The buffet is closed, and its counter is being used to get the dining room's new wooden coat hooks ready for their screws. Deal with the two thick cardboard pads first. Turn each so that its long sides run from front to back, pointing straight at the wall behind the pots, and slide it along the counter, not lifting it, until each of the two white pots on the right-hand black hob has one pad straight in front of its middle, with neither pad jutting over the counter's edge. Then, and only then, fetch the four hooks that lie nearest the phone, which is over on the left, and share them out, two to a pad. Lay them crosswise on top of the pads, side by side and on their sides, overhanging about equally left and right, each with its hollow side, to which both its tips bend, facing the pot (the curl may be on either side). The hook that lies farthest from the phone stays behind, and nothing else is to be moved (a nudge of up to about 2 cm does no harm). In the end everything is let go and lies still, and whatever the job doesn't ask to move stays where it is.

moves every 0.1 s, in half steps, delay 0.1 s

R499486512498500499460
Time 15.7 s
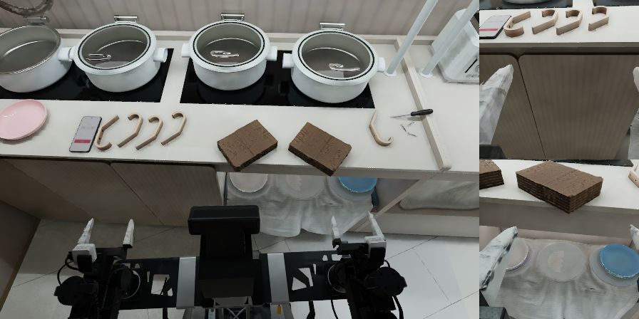C560 R576680309496507600600500504100 L411677307497504600600505502099

R498474522494500500460
R498458549485500500460
R497444570482500499460
R492456602473498499460
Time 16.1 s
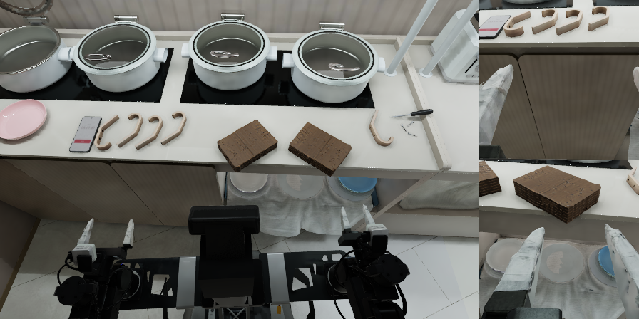C560 R576674316497512599600500503046 L411677307497504600600505502099

R493472621470500498463
R499510629465510498478
R499532629465516500500
R482554622462520502500
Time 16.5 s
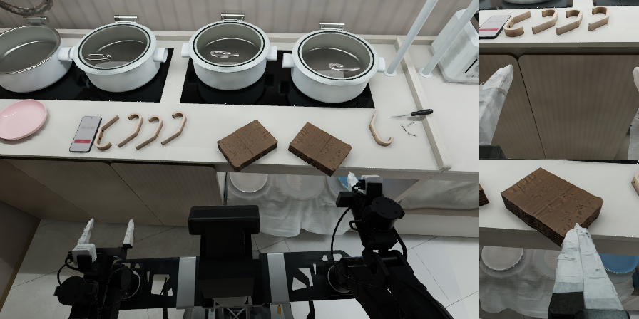C560 R576669339502530595600500498000 L411677307497504600600505502099

R475566618462526502500
R445564607463526504500
R426562598463530506500
R396546579464530509500
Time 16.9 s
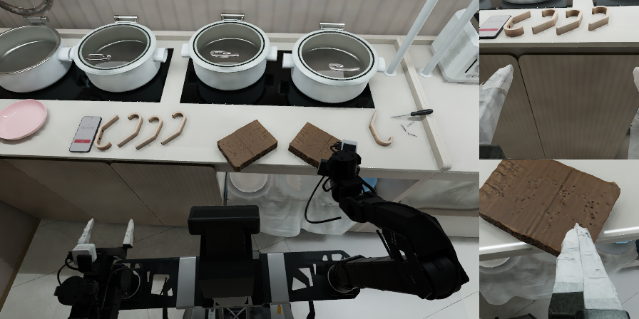C560 R571681360520554582597501476000 L411677307497504600600505502099

R379532565466530509500
R375512543473524509500
R382502527477520508500
R409496512486512506500
